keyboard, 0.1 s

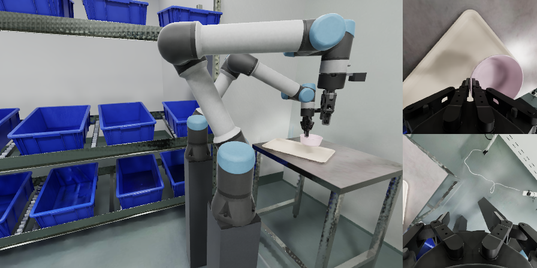R 426 141 652, 1 100 0, -45 1 -89, 85. L 647 331 1139, 0 98 -20, -4 -20 -98, 5. Camera 445, 0 28 96, 100 0 0

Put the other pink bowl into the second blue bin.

L> a7 r3 w2 q1 x5
